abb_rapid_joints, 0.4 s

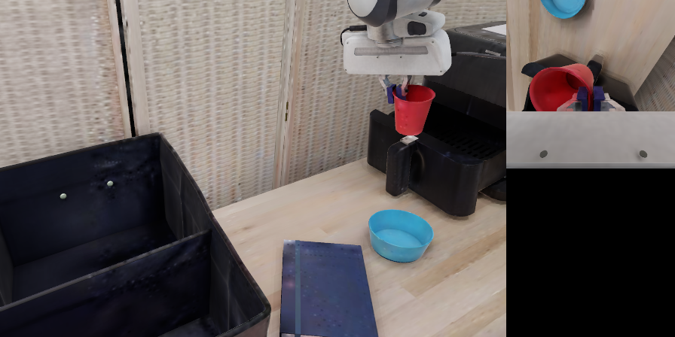R joints -7 4 -11 -129 -14 126 107, 472 -190 235, -15 -18 -97, 93 31 -20, 6. Camera -88 508 551, 73 -47 -50, -54 -84 2
MoveAbsJ [-7.0,3.8,-11.3,-128.9,-14.3,126.4,106.9], vmax, fine, tool0;
g_MoveTo 5.9;

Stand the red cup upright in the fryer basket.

MoveAbsJ [-10.8,7.3,-15.4,-124.6,-13.3,125.9,112.3], vmax, fine, tool0;
g_MoveTo 0.0;
